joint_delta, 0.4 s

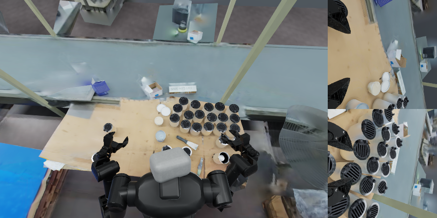R joints 8 -2 -47 -133 29 45 87, 365 -433 202, 78 27 -56, 34 -94 2, 59. L joints 21 14 28 -154 -13 69 -58, 378 324 220, 77 -27 -58, -37 -93 -6, 92. Camera 29 7 1345, 43 0 -90, -3 -100 -2

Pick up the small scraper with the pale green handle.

R860521612371186378062497 L476695376558536416405500
